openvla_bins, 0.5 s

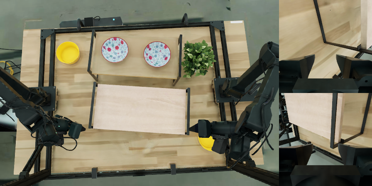R 219 143 797, -73 13 67, 68 17 71, 52. L -273 158 927, 60 25 76, 75 15 -64, 50. Camera 1029, -1 -19 -98

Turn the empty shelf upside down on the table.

134 143 137 182 121 79 161 133 129 124 170 153 172 160
